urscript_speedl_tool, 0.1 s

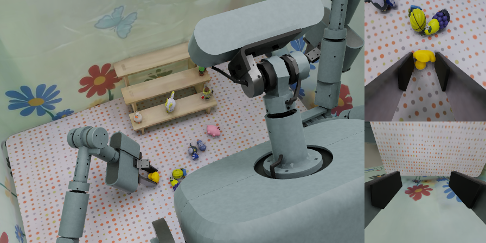R 388 754 626, 3 100 -3, -42 4 91, 88. L -95 982 398, 52 85 1, 1 1 -100, 37. Camera 1004, 0 85 52, 100 0 0

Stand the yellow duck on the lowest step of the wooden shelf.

speedl(in_tool([0.000, 0.000, 0.000, 0.00, 0.00, 0.00]), a=5) # right
rq_move(1) # right
speedl(in_tool([0.013, -0.005, -0.021, 0.00, 0.00, 0.00]), a=5) # left
rq_move(171) # left
